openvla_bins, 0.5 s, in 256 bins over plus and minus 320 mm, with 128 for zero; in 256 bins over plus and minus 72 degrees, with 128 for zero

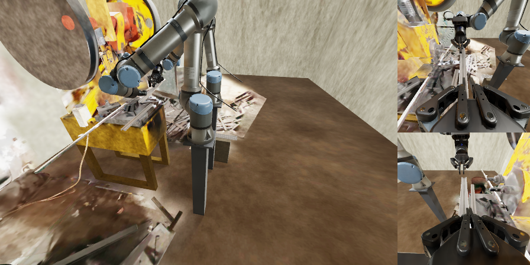R -339 -352 1170, -12 90 -41, -99 -8 11, 2. L -348 -236 960, 12 -12 99, 99 8 -11, 14. Camera 527, 0 -82 -57

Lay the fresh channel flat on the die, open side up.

128 128 128 128 128 128 1 128 132 132 131 129 127 42
